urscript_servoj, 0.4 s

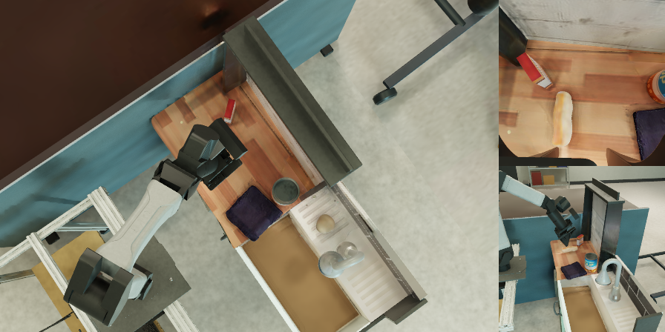R joints 25 88 55 -28 10 19, 308 125 92, 51 4 -86, 7 -100 -1, 58. Camera 292 -45 1339, 7 9 -99, 82 -57 0
servoj([0.4376, 1.5379, 0.9612, -0.4838, 0.1816, 0.3249])
rq_move(55)

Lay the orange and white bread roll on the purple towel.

servoj([0.5108, 1.6051, 1.0464, -0.5427, 0.2347, 0.4115])
rq_move(56)
